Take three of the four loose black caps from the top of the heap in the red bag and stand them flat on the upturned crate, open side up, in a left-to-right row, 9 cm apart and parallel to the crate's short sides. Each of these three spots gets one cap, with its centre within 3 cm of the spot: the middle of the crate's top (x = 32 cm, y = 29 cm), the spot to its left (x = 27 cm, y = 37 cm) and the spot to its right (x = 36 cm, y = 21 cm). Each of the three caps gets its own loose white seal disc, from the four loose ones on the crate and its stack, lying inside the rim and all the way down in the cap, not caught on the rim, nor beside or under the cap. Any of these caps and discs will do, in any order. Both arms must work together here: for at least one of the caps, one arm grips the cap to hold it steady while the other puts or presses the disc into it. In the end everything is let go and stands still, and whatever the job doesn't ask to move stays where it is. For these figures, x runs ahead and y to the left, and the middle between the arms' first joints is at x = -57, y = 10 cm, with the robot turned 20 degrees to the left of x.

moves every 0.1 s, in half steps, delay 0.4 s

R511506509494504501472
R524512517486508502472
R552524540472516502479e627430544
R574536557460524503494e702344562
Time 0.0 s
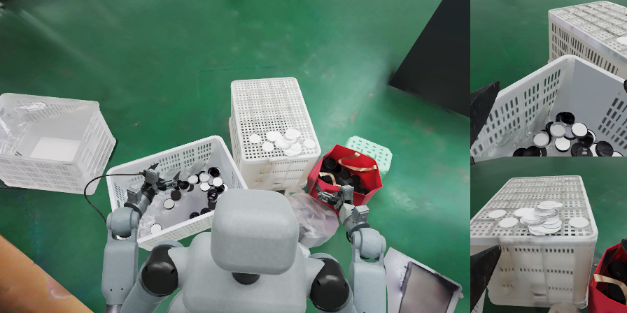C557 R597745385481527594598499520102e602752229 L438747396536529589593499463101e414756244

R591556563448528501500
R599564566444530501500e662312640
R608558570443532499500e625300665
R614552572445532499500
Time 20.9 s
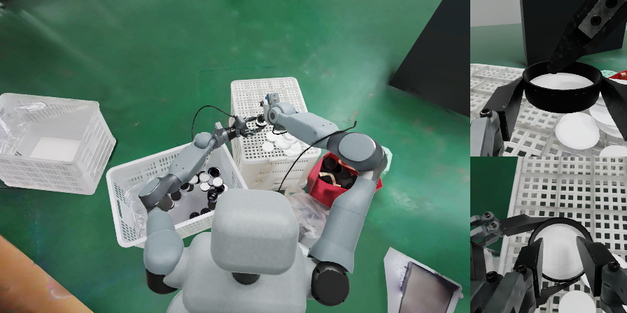C557 R535754468486578561597499524031e594659353 L539757467591500542542501409063e431742355

R500508500
R500508498
R500496498
R500484498
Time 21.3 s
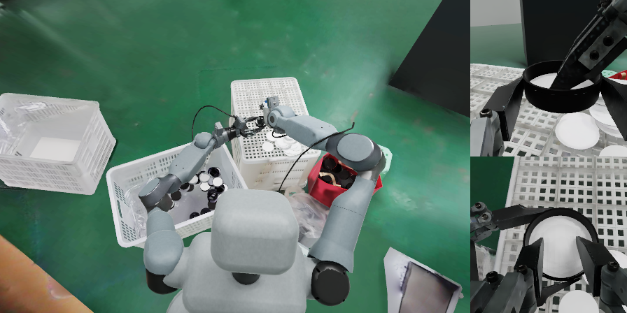C557 R535757468486578561597499524031e594661354 L539757467591500542542501409063e431742355

R500472498
R500464500
R500476502
R500490502
hold
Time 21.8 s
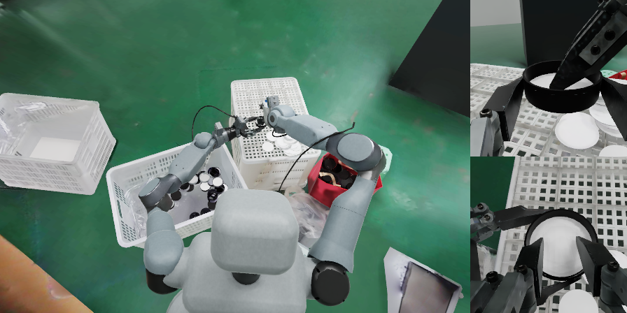C557 R535755468486578560597499524031e594660353 L539757467591500542542501409063e431742355

hold
R500500500515500504540
R498498502527500507540
R499512490529500506533
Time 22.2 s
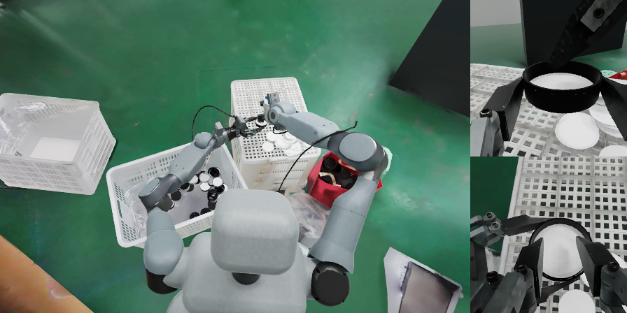C557 R535752468486578561597499524031e595658352 L539757467591500542542501409063e431742355

R494520489527498507514
R496534488519498506505
R499540492510500503500
R499534494
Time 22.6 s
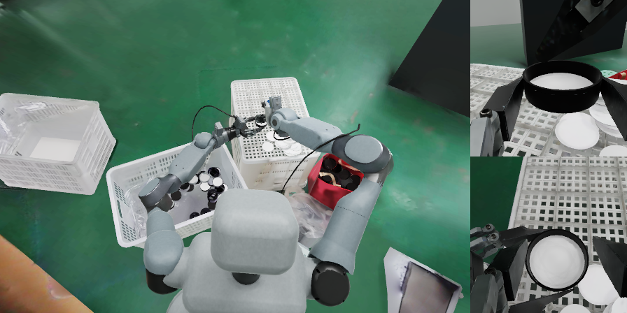C557 R536750470484566573597499523069e599660351 L539757467591500542542501409063e431742355

R499524496
R498510500
R498504500
hold
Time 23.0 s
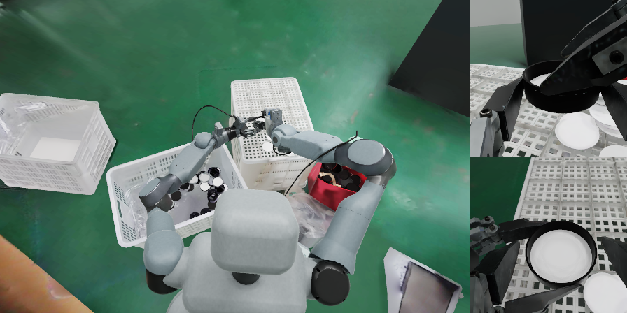C557 R535756469482558579597499523073e602664351 L539757467591500542542501409063e431742355

hold
hold
R500500500502498500479
R500500500500498500479
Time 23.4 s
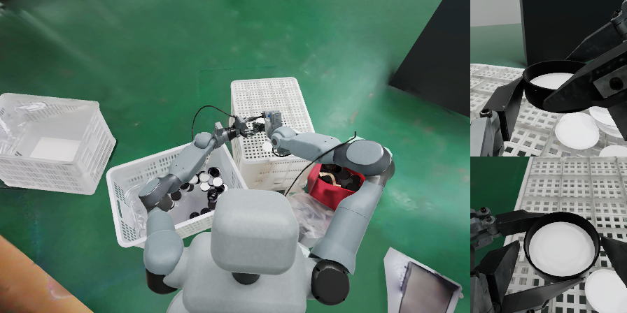C557 R535757469482558579597499523073e602665351 L539757467591500542542501409063e431742355

R500502498500500500484
R500504498500500500490
R500504498500500500490
R500502498500500500490
hold
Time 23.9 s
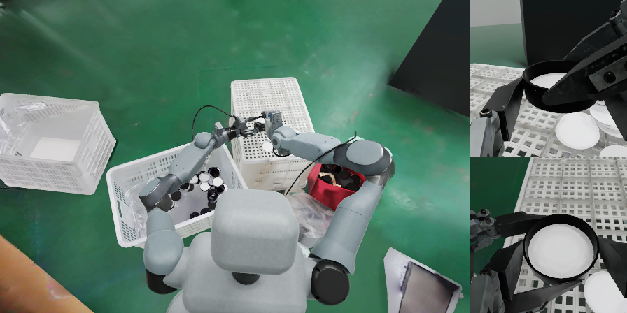C557 R535757469481558579597499524063e602665351 L539757467591500542542501409063e431742355

hold
L500500500500500500517
L500498500500500500517
R497500508 L476500489500500500513
R499494520 L450502476
R500492544 L401510456
R504492564500504502490 L377508440
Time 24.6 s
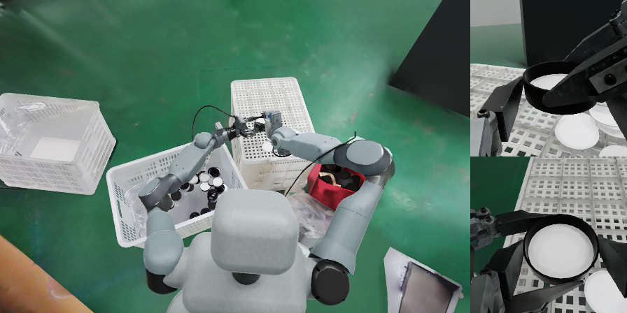C557 R535758468481558579597499524063e601665352 L540757467591500542542501409074e428743353

R540502577502510502490 L383508441
R569512582502514500490 L408504448
R605530581502518498490 L442504461e456506455
R620534583502520500490e500562514 L460504475e473506467
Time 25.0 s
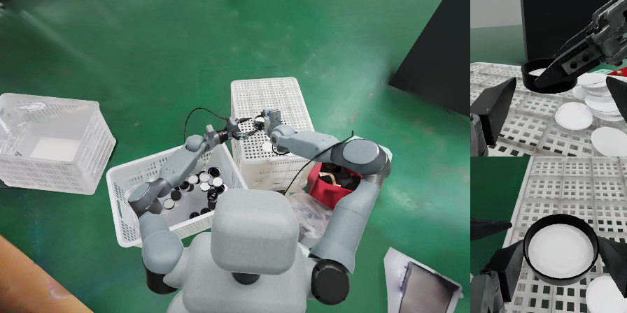C557 R535758475482559579597499523063e599668354 L522757460590499543543501410077e418743347

R630538580502522500490e500568514 L484504486
R625534576502522500490 L491506495
R606530571502518500490 L498506498
R591530565502516500490 L498506498
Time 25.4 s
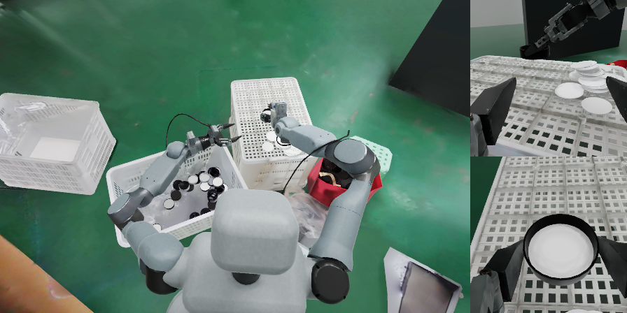C557 R551764490490559580599499513063e596676358 L509757452591499542542501409077e406743338

R572538553504512499490 L498506498
R552544546504508499490 L498506498
R532544532 L498506498
R523536525 L498504500
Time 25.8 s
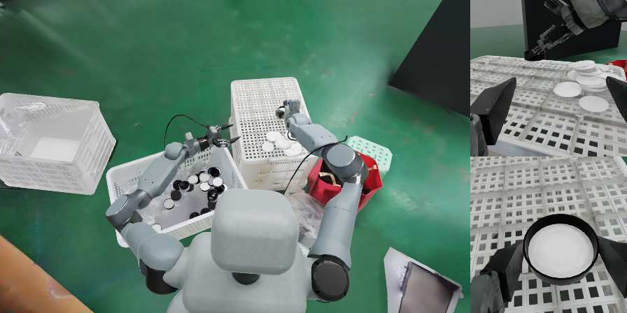C557 R572773503499559581600499501063e592690361 L508757452591499542542501409077e405743337

R518518518
R512510513
R509502507
R504502501
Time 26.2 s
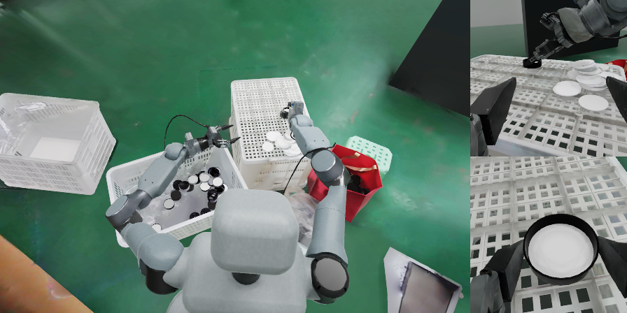C557 R578783509501558581600500499063e584702363 L508757452591499542542501409077e405743337

hold
hold
hold
hold
